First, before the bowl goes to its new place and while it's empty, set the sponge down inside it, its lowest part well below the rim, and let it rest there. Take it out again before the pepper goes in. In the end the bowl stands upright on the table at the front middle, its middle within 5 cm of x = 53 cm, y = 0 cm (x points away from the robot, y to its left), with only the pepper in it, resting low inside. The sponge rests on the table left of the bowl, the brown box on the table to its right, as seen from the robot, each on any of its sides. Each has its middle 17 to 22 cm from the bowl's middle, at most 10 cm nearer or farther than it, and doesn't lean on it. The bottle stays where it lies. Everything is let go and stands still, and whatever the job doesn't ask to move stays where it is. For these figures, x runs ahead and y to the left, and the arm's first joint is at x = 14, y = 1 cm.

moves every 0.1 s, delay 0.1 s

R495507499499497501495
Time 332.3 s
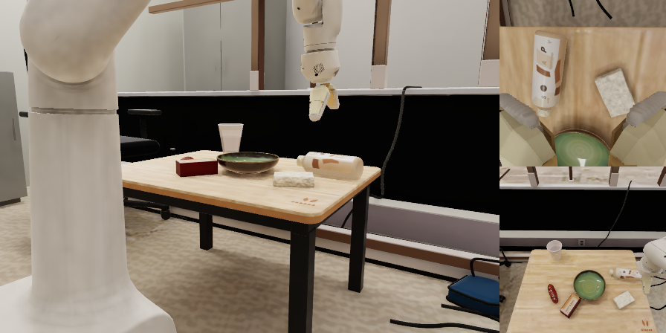C511 R553513491515598510450516415147e508410405

R490514498498494502495
R483523498497491503485
R479528498497489504487
R483523498497492503493
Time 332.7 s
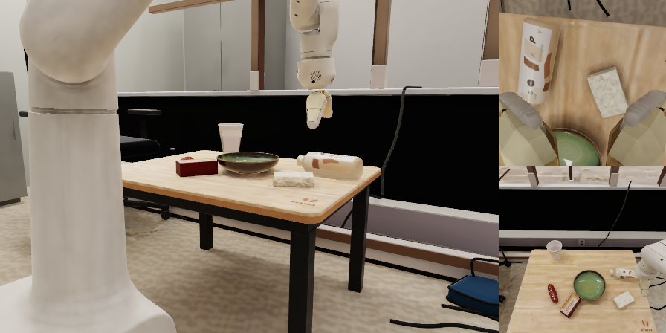C511 R548521490510599508460511409131e509412406

R483523498497492503486
R480526498497489503487
R480526498497490504493
R483521499497492503493
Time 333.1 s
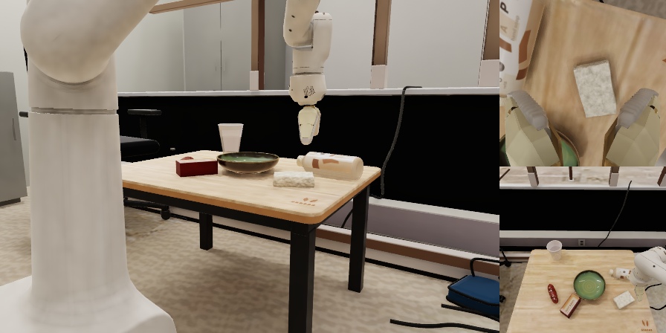C511 R541530488505600504471506404118e512415408

R486518500498493503493
R488515500498493502500
R490513499499495502500
R491510500499496502500
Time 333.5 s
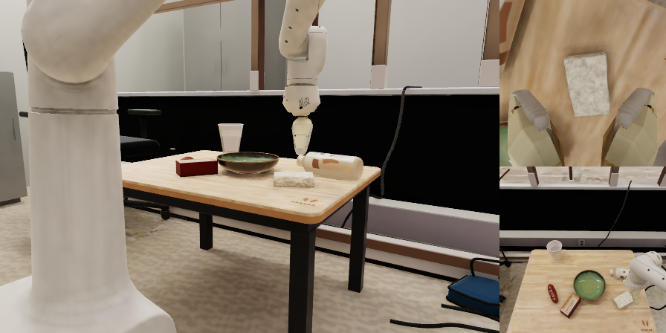C511 R537536488502600502479503402111e514417410

R494507500
R495506500499498501500
R495506500499497500500
R495506500
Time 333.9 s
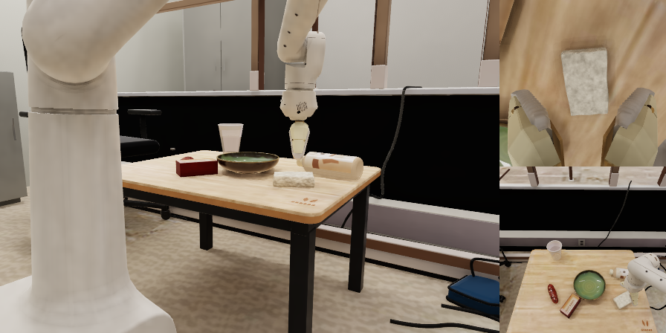C511 R535539488501600501482501402111e515419410

R495505500500498501500
R495505501500498501500
R495505500499498501500
R496503500
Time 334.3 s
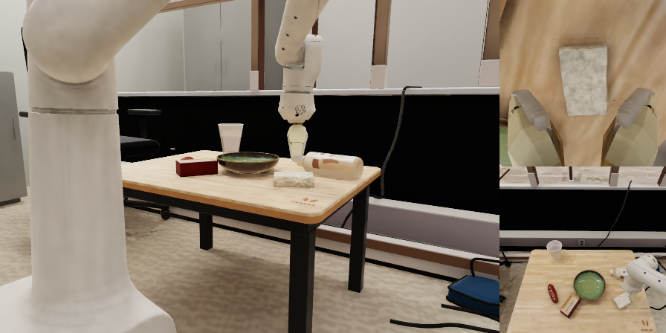C511 R534541487500600500485500401111e515419411

R498502501
hold
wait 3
R499512500
R499522500500498500500
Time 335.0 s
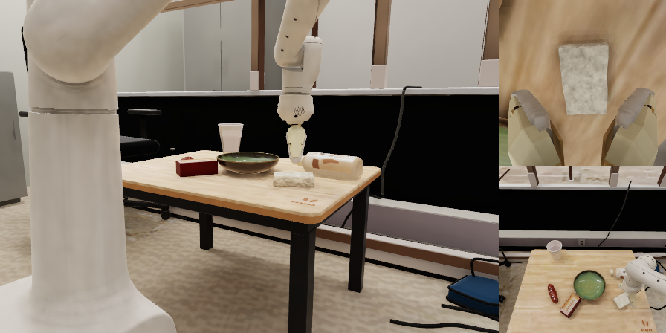C511 R533542488500600500486500401111e516420412

R499528499
R499527498
R499522498500500501478
R499517499500500501478
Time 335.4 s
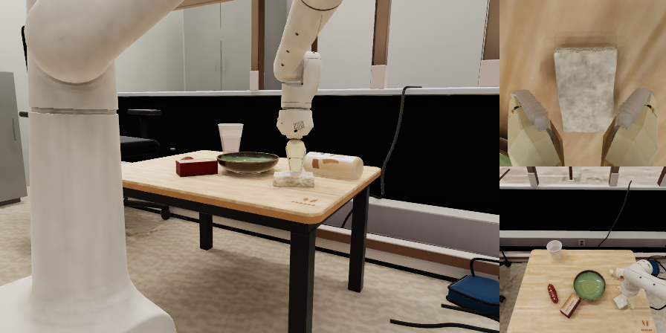C511 R533552488500600500488500401101e519425414

R500509500500500500460
R500503500500500500460
R501500500500500500460
R501500500500500500460
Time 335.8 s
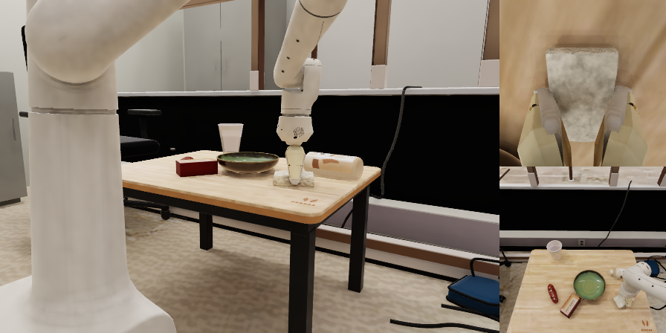C511 R533554488500600500488500401068e520427415

R501500500500500500460
R500500500500500500460
R500500500500500500460
R500488500
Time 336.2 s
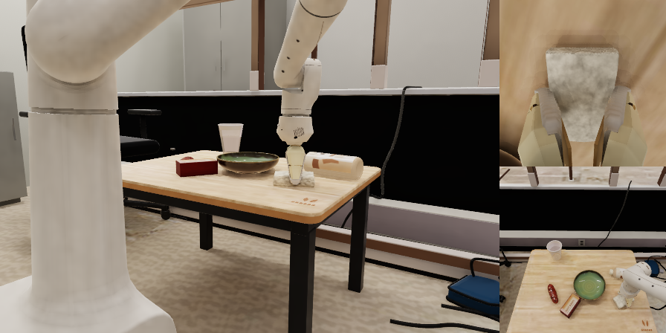C511 R533554488500600500488500401067e520426415

R500477500
R501471501
R501471500
R501482500
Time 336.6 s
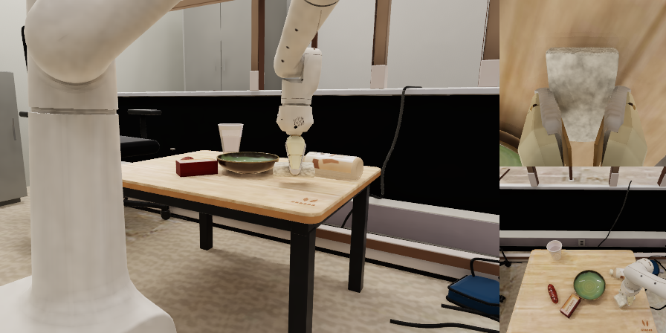C511 R533546487499600500488499401067e518423413

R501493501
hold
hold
R498489502500499500490
R497478504500497500490
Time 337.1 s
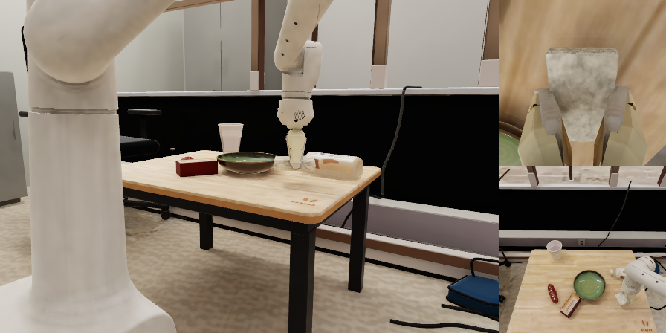C511 R533543487499600500489500401067e516421413

R490480516501493499490
R483488526501490499490
R480493527500489500490
R480496527500489500490
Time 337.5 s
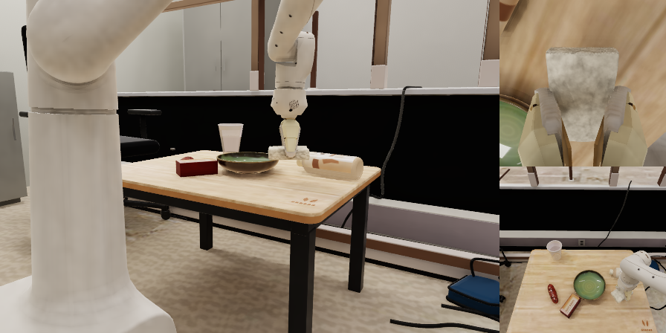C511 R527537495500600500500500400067e515418417

R479498530500489500490
R478499530500489500490
R478500530500489500490
R478500530500488500490
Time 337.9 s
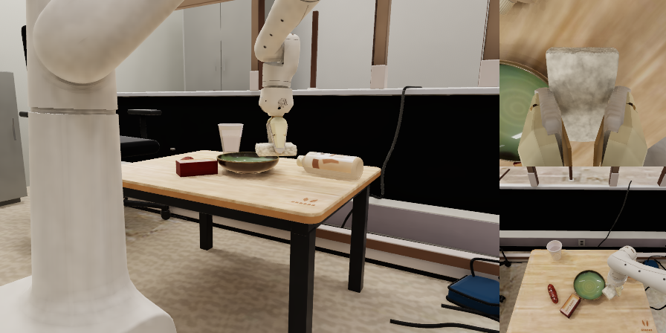C511 R520536505500600500513500401067e516419425

R478501530500489500490
R478501530500489500490
R477500531500488500490
R478500529500489500490
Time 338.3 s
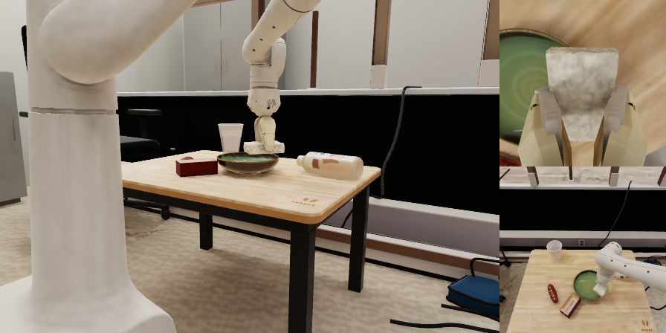C511 R511536518500600500531500405067e516422437

R478505528500489500490
R479510527500489500490
R481511524500490500490
R489508514500494500490
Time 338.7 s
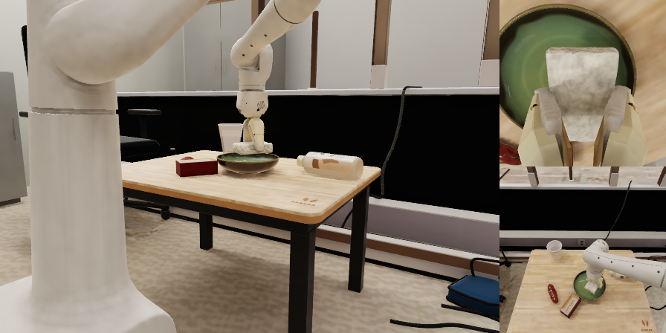C511 R503539528500600500545500411067e516424447

R495511506500497500490
R499515503
R498515503500498500490
R498513502
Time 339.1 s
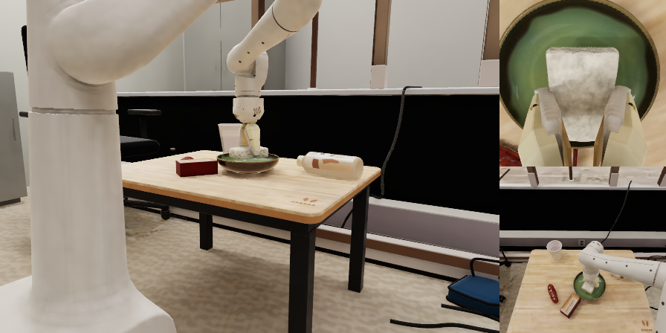C511 R501543530500600500547500412067e516427451

R499510501
R499508500
R500506500
R500506499
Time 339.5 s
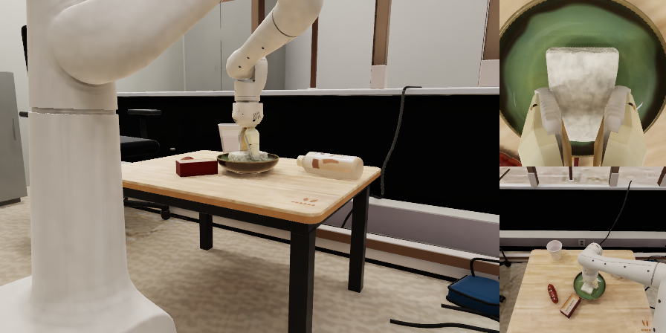C511 R501546531500600500548500412067e517429453

R500507499
R500507499
R500507500
R500505500
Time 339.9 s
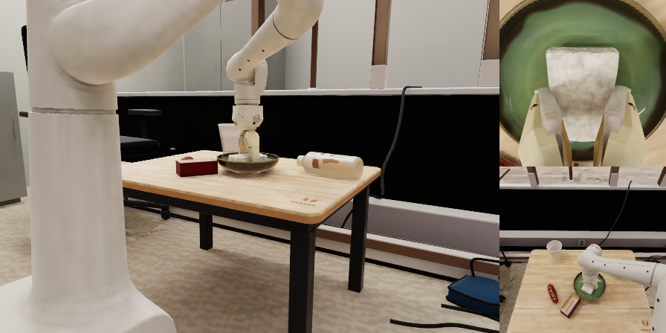C511 R501548531500600500548500412067e517430453

R500503500500499500522
R500501500500500500522
R500501499500500500518
hold
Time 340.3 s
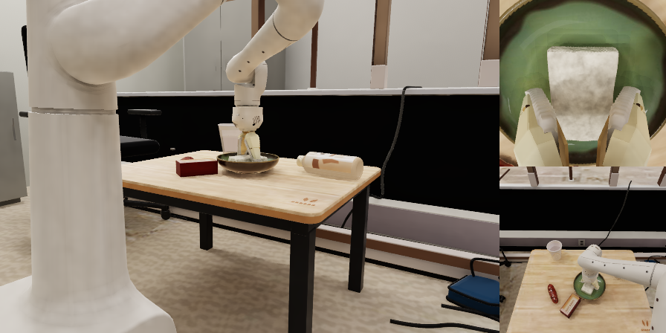C511 R501549531500600500548500412088e517430453

hold
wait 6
R501489500
R501479500
R500473502
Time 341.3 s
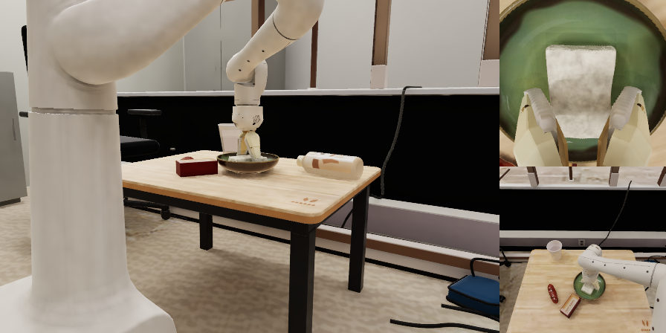C511 R501546530500600499549499413088e517429452

R499473503
R499483502
R500493502
R499498501
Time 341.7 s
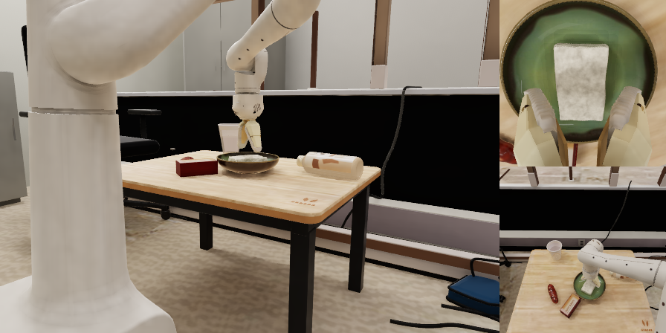C511 R501540531500600500549500413088e515425450

R499498501
R499498501
R499498501
R499498501
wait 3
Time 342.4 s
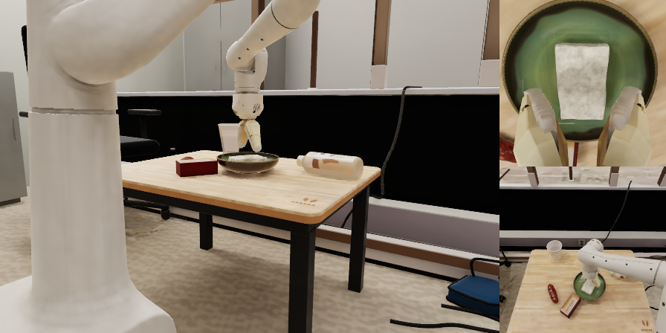C511 R501539531500600500549500413088e516426451

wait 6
R500509500
R499519500
R499523499
R499522499
R500518499499500500490
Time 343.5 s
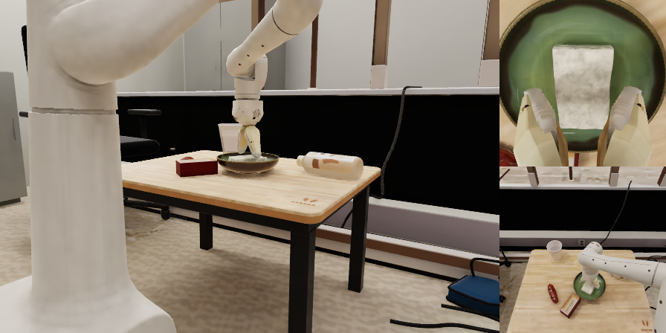C511 R501545531500600500548500412088e516428452

R500516499499500500490
R500510500500500500460
R499504500500500500460
R500502499500500500460
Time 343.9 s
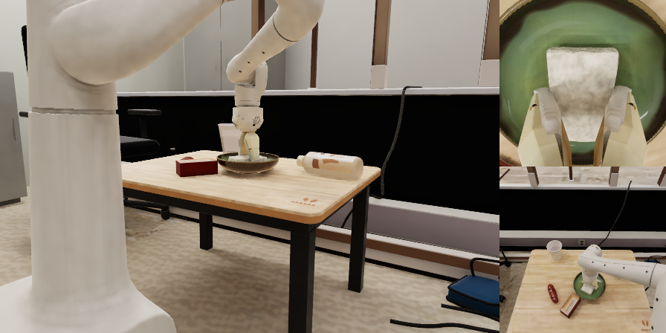C511 R501549531499600500548500412068e517431454

R500502499500499500460
R500502499500499500460
R500502499500500500460
R500490499
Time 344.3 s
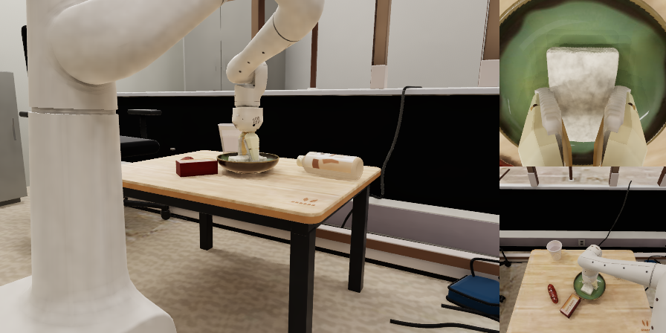C511 R500550531499600500549500413067e517430453

R501479499
R501473501
R500473502
R500483502
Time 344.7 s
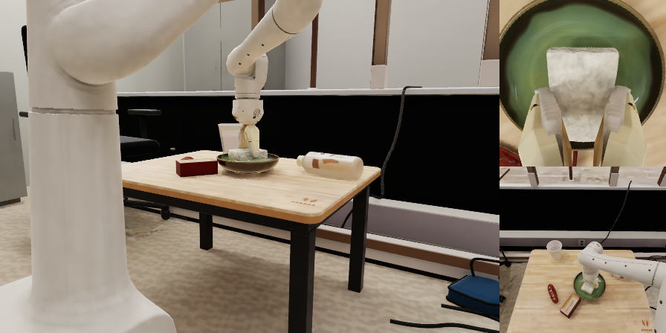C511 R501542530499600499548500412067e516427451

R500493502
hold
hold
R490493499500499500490
R481487498500498500490
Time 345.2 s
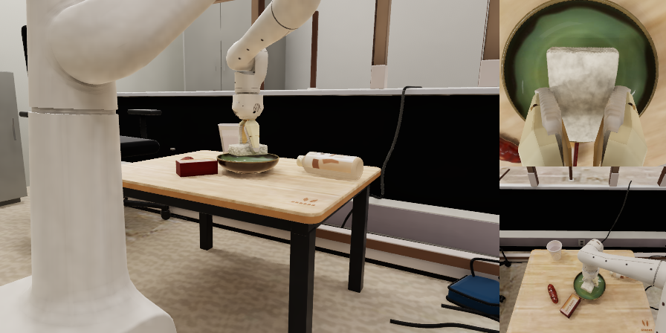C511 R500539531500600500548500413067e515425451

R471490497500496500490
R465496497500495500490
R462499498500494500490
R475499499500496500490
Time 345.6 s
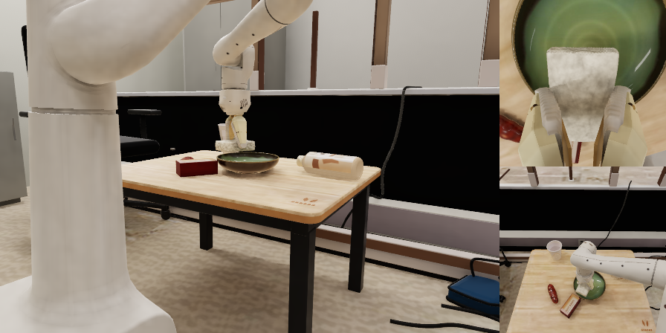C511 R487536529499600499553500415067e513422451

R475499499501496500490
R468500497501496500490
R462499498500494500490
R474499499500496500490
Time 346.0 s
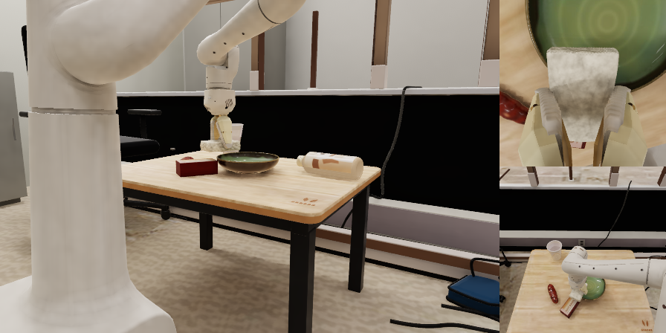C511 R477536527499600500557500418067e511421454

R474500499500496500490
R468500497500495499490
R461500498501494500490
R474499499501496500490
